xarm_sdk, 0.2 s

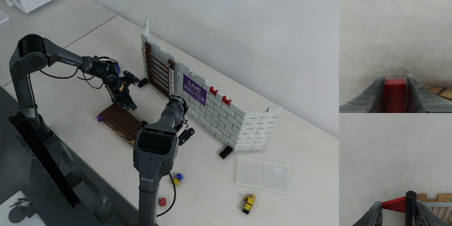R 325 -28 42, 0 33 -94, -100 -2 -1, 36. L 315 176 36, 18 1 -98, 2 -100 -1, 24. Camera -108 -512 1010, 43 43 -79, 70 -71 -1
right.set_servo_cartesian([325.2, -27.7, 42.4, -179.3, 19.2, -88.4])
right.set_gripper_position(305)
left.set_servo_cartesian([315.3, 176.2, 35.5, -179.6, -10.3, 1.3])
left.set_gripper_position(206)

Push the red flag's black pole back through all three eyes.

right.set_servo_cartesian([324.7, -26.9, 42.9, -179.6, 19.6, -88.5])
right.set_gripper_position(459)
left.set_servo_cartesian([315.0, 176.4, 35.5, -179.6, -10.2, 1.3])
left.set_gripper_position(298)
